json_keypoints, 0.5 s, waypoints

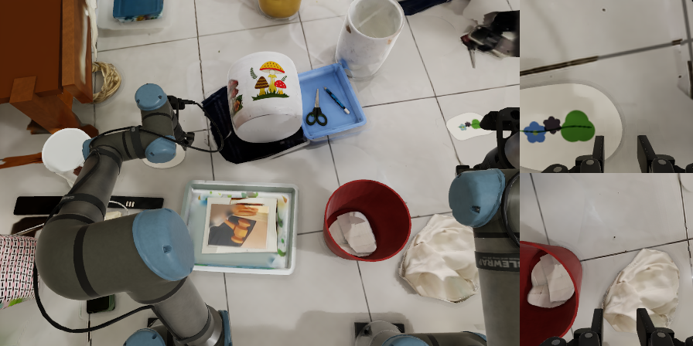R 374 -420 390, 0 0 -100, -2 -100 0, 32. L 605 321 61, 1 0 -100, -2 -100 0, 31. Camera 147 4 1117, 33 4 -94, 2 -100 -4
{"right": {"points": [373.7, -419.6, 509.6, 374.2, -393.8, 389.6, 373.0, -445.3, 389.6]}, "left": {"points": [604.4, 321.3, 180.6, 604.8, 295.6, 60.6, 605.7, 347.1, 60.6]}}

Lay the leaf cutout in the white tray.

{"right": {"points": [373.8, -419.6, 509.6, 374.2, -393.7, 389.7, 372.9, -445.1, 389.6]}, "left": {"points": [602.4, 319.9, 135.0, 601.7, 294.1, 15.0, 602.1, 345.6, 15.0]}}
